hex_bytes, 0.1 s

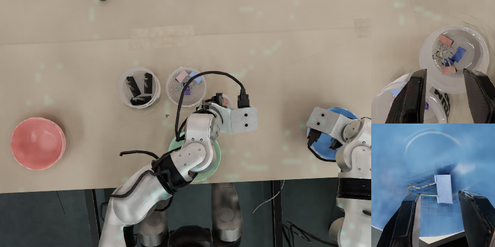R 367 665 -41, 22 97 -6, 47 -5 88, 30. L 74 640 24, 28 93 23, 3 23 -97, 30. Camera 722, -1 100 -2, 100 1 0

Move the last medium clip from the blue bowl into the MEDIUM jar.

7F78028687FD7FE80CA307CD8097A88107E27D6731
